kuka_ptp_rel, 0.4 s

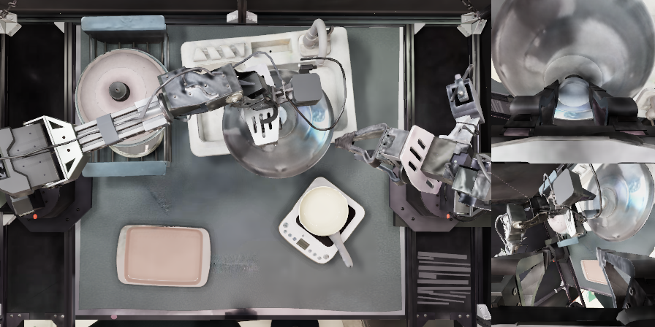R joints -3 -31 6 -16 73 111, 78 -161 417, 30 65 -70, -31 -63 -71, 54. L joints 21 27 -27 -13 69 9, 156 -70 206, -9 -38 -92, 98 14 -16, 32. Camera 48 -4 959, 2 -1 -100, 0 -100 1

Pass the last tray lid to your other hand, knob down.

R: GRIP(55.2)
L: PTP_REL {A1 10.01, A2 -0.57, A3 5.05, A4 -27.59, A5 3.91, A6 32.40}
L: GRIP(0.0)
